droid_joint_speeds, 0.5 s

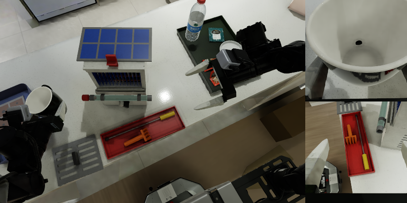R joints 3 107 -60 12 62 -57, 338 -156 231, 19 90 -40, 98 -21 -3, 98. L joints -4 126 -45 -63 -18 -6, 500 256 150, 87 -36 -34, -30 -93 22, 84. Camera 174 48 717, 34 -16 -93, -42 -91 0

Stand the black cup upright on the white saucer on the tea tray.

[0.00, 0.00, 0.00, 0.00, 0.00, 0.00, 0.00, -0.13, -0.24, 0.28, 0.07, -0.08, 0.27, 0.41]
